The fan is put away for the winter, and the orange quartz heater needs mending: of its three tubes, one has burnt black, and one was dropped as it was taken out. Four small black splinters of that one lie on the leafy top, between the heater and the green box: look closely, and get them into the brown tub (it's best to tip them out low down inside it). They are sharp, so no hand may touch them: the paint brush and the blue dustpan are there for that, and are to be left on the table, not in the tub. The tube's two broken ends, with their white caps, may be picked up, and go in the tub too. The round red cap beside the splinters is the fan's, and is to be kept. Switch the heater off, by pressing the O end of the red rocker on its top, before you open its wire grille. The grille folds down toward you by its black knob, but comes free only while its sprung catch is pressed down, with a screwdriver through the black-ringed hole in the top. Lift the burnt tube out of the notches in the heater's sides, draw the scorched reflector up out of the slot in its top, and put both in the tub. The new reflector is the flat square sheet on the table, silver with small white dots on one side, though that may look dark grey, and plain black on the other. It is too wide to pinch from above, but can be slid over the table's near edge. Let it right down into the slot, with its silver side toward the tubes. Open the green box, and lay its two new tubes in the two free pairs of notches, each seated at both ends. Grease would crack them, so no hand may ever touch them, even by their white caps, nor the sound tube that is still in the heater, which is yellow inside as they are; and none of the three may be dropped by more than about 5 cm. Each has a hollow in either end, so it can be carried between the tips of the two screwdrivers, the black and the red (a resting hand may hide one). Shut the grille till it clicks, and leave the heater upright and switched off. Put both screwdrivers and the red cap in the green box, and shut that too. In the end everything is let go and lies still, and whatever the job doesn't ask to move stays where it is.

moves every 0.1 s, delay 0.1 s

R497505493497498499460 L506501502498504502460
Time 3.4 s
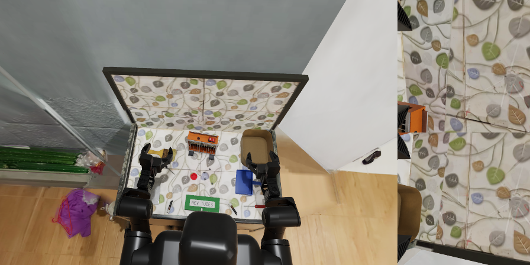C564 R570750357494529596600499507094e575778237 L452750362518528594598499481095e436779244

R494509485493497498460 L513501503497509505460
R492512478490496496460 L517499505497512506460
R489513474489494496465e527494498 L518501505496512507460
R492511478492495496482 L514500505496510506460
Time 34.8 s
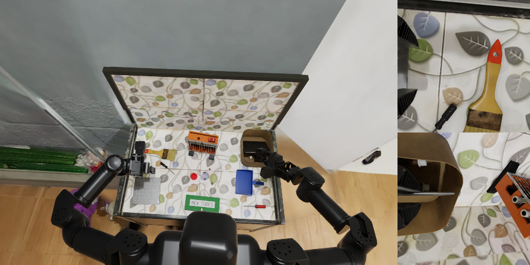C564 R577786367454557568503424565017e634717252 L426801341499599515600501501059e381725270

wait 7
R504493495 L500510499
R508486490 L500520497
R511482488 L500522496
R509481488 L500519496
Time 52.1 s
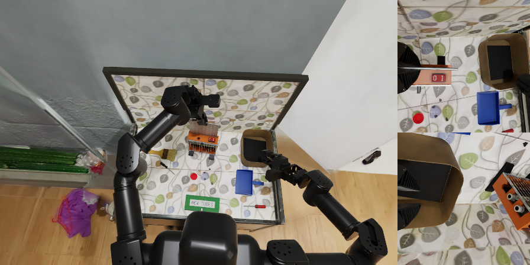C564 R581779362453557568503424565017e636711246 L504739383534594493482499402004e440692315

L500511500
L500524500
L500535500
L500538499
L500526499
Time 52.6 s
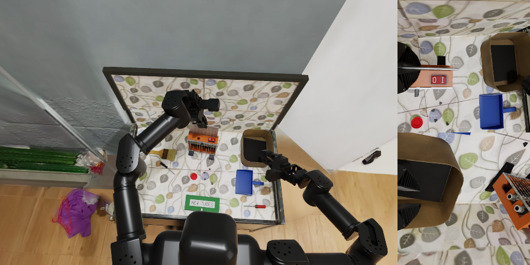C564 R581779362453557568503424565017e636711246 L505748383534594493482500402004e438696315

L499522499
L500522499
L500523499
L500518499
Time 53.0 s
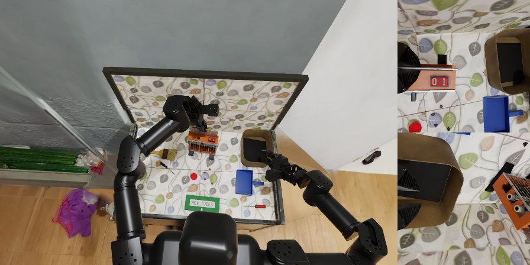C564 R581779362453557568503424565017e636711246 L504757383534594493482500402004e437701315

L500514499
L500512499500500499497
L500511499
L500509499
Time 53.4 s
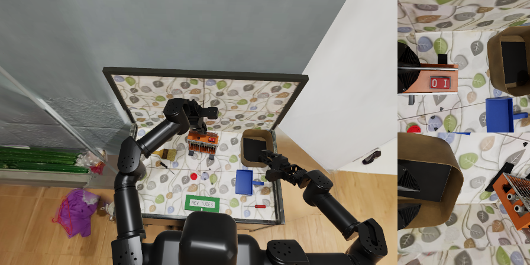C564 R581779362453557568503424565017e636711246 L504763383534594494482500402004e437703315

L500508499
L500508499
L500508499
L501506499
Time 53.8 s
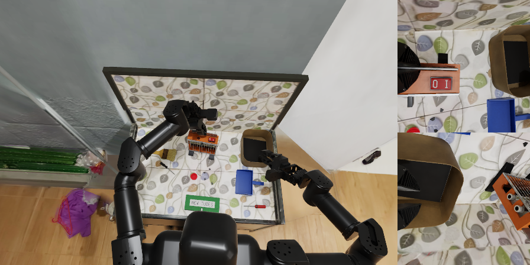C564 R581779362453557568503424565017e636711246 L504766383535594494482500402004e436705315

L501503500500500500514
L500502500500500500513
L500501500500500500510
L500501499
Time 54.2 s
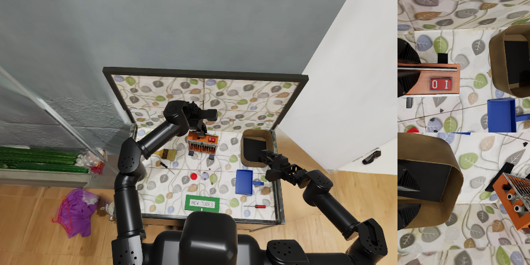C564 R581779362453557568503424565017e636711246 L504766383535594494482500402013e436706315

hold
hold
hold
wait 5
R501500492494501500523 L499490501
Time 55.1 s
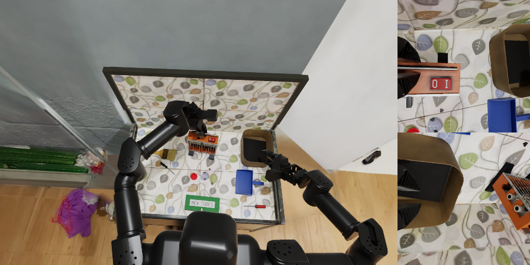C564 R581779362453557568503424565017e636711246 L504767383535594494482500402015e436705315

R501501484488502500523 L497480501
R500498474481502499517 L489478501
R499499466475502499506 L482481499
R499502464474503499500 L474490497500500500528
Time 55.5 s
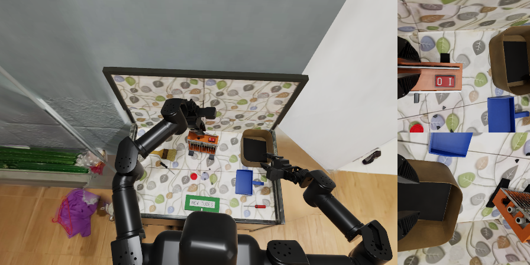C564 R581781353456572554505442582039e636708244 L501761383534594494482500402015e433703315

R499508463474503499500 L470495495500500500528
R499516464474503499500 L455499493500500500521
R499522466475503499500 L445500490500500500508
R498523471478502500500 L438507490
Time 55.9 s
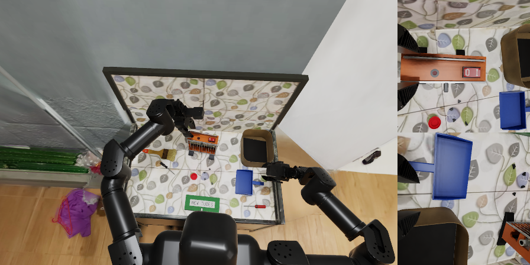C564 R582786337458588524510478597039e636707245 L485760381535594494482500402042e421703311

R499522476481502500500 L440513489500499501500
R500525486489502500500 L442526489
R499528494497501500500 L446534489e471521479
R500519497 L449542490e477525481
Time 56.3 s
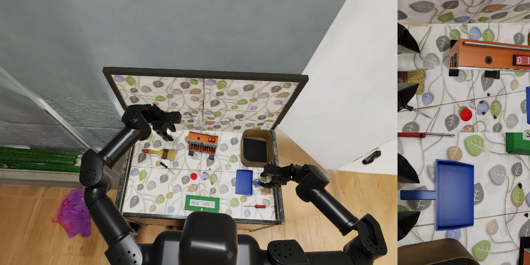C564 R581796329458591506512499599039e635711249 L460766378534594495484501401043e405706303

R499507497 L454544490
L456544491
L456543492
L462543492
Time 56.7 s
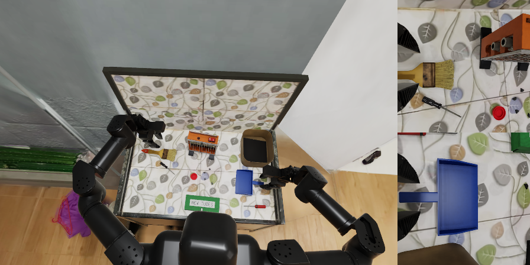C564 R581799328459591505513500599039e635712250 L442783375534594495483501401043e397714296

L467542493499498501500
L481538495
L493535497
L501520499
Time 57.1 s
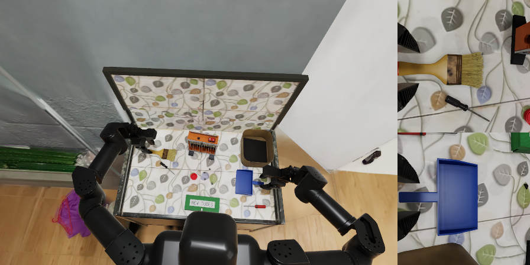C564 R581799328459591505513500599039e635712250 L430799373533594495485500401043e396719294

L502507499
hold
hold
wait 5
R500508500 L500508500
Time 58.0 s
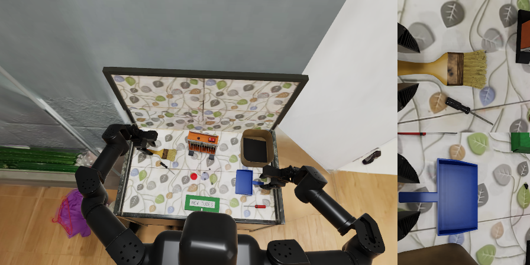C564 R581799328459591505512500599039e635713250 L431803373533594495485500401043e398721295

R501516500 L500516500
R501520498 L500521498
R501520499 L500522498
R501512499500500500461 L499514498499499500460
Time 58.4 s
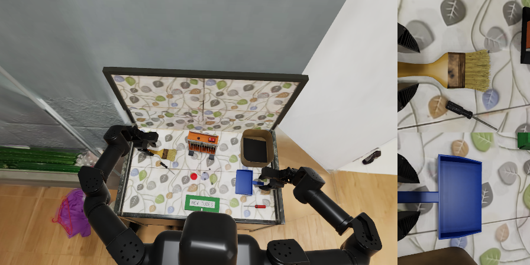C564 R581805328459591506512500599039e635715251 L431808374534594495485500401043e400723296

R501504499500500500461 L499506498499499500460
R501499501500500500471 L499502499499500500467
R502499501500500500483 L500501499499500500476
R502500500500500500483 L500501499500500500476
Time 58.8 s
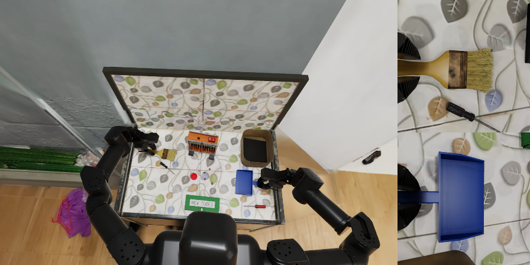C564 R581807328458591505512500599018e635716251 L431810373533594494485499401024e401724296

R501500500500500500483 L500501499500500500476
R501492500 L499490499
R501484500 L498479499
R501479502 L498471501
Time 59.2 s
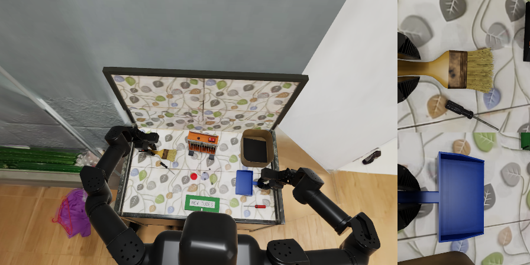C564 R581806327458591505512500599018e635715251 L431808373533594493484498401025e400723296

R501479503 L500470502
R501486502 L501481502
R501494502 L501493502
R501498501
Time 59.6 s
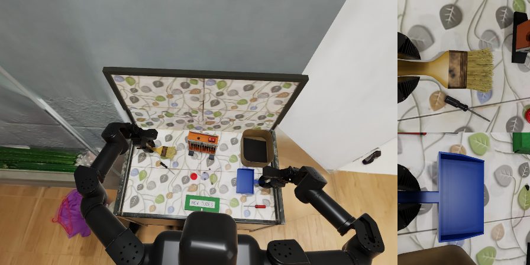C564 R581800328458591505512500599018e635713250 L431799373533594494484499401025e397720295

R501498501
R501498501
R501498501
R501498501
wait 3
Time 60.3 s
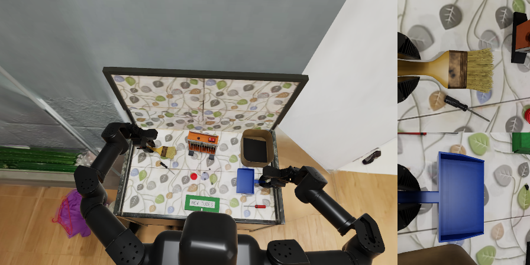C564 R581799328458591505512500599018e635713250 L431799373533594494485499401025e397719295

hold
R490499498500503499490 L508497497501500502490
R480499497499505499490 L516495494501501505490
R464498495500506499490 L532490489502505509490
R457498495500508499490 L543487485503506513490
R457497493500506500490 L553484481503507514490
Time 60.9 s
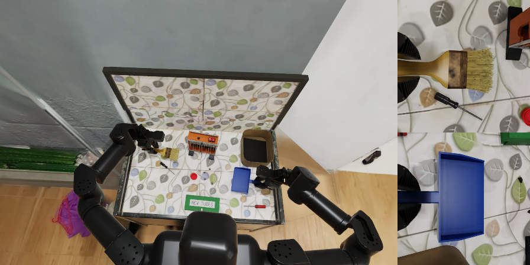C564 R573800327461592508522500598018e634714252 L439797370523597495484499401025e396717295

R463497495501506499490 L557483480503507515490
R471502498500504499490 L555484481503508515490
R475505500 L551485482503507514490
R484509503 L545492484503505512490e533499523
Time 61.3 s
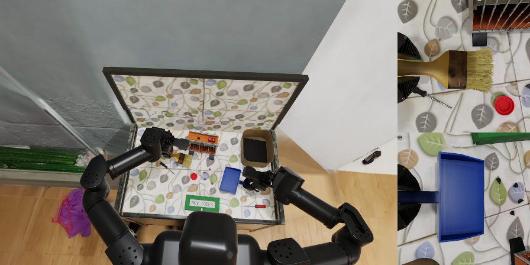C564 R559800326463592511529500596018e632719259 L459791362502600499476499403025e403713301

R488511503500500499490 L543497485503505512490e537501523
R494514500 L535507487501503508490
R496515499 L527512491501502505490
R500510499 L511509497501501503490
